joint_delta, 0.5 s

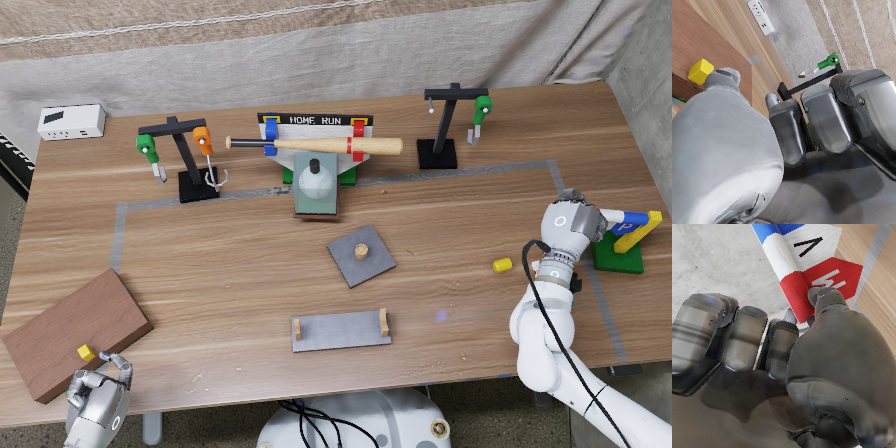R joints -56 -51 -36 -102 -109 -59 42, 545 -470 151, 31 -81 -49, -67 17 -72, 20, tips -47 -145 238, -45 -173 238, -21 -138 141, 0 -139 138, 20 -145 131. L joints 113 27 -34 -120 146 4 33, 371 458 137, 84 51 -16, 53 -83 15, 37, tips -54 137 236, -52 183 236, -21 140 139, 0 142 135, 20 148 127. Camera 115 69 1030, 47 -6 -88, -13 -99 0

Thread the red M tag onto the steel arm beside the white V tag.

R498499500497500500498521t495509502i497491502 L500500500500500500500502t500500500i500500500m500500500
